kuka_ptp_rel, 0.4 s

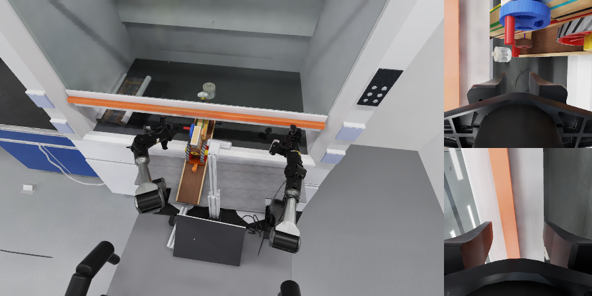R joints -5 38 -37 35 16 -119, 264 -287 268, 99 6 -14, -14 9 -99, 57. L joints 29 45 -37 -59 55 -30, 250 256 195, 83 -35 -44, -48 -4 -88, 33. Camera -461 -101 1108, 57 10 -82, 17 -98 1

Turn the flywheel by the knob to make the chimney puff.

R: GRIP(56.0)
L: PTP_REL {A1 1.68, A2 -0.17, A3 0.18, A4 1.03, A5 -0.07, A6 -1.09}
L: GRIP(33.6)
